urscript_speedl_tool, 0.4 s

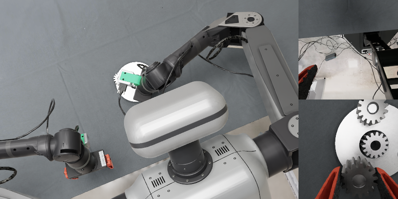R -23 1245 260, -25 97 7, 29 0 96, 42. L -159 1150 -2, 15 96 -25, 95 -7 30, 97. Camera 1316, 0 98 18, 100 0 0

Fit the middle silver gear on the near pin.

speedl(in_tool([-0.004, -0.007, 0.003, 0.00, 0.00, 0.00]), a=5) # right
rq_move(182) # right
speedl(in_tool([0.000, 0.000, 0.000, 0.00, 0.00, 0.00]), a=5) # left
rq_move(0) # left
